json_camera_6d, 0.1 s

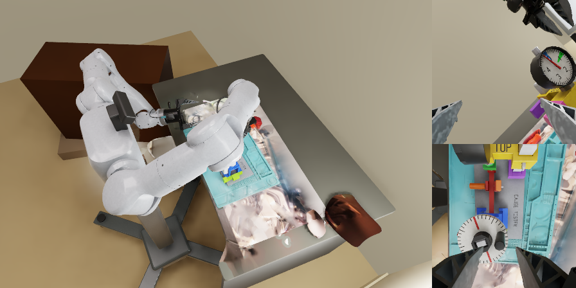R 89 -18 1095, 0 56 83, 89 -37 25, 33. L -78 -147 1218, 97 -14 -20, 17 98 9, 82. Camera 1118, 0 -57 -82
{"right": {"position": [0.089, -0.018, 1.095], "rotation": [-0.447, -0.741, 0.502, 0.894, -0.371, 0.249], "gripper": 0.033}, "left": {"position": [-0.078, -0.147, 1.218], "rotation": [-0.180, 0.123, -0.976, 0.165, 0.982, 0.093], "gripper": 0.082}}

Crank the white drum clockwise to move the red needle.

{"right": {"position": [0.091, -0.016, 1.097], "rotation": [-0.440, -0.738, 0.512, 0.898, -0.361, 0.252], "gripper": 0.032}, "left": {"position": [-0.078, -0.147, 1.218], "rotation": [-0.181, 0.121, -0.976, 0.165, 0.982, 0.091], "gripper": 0.082}}
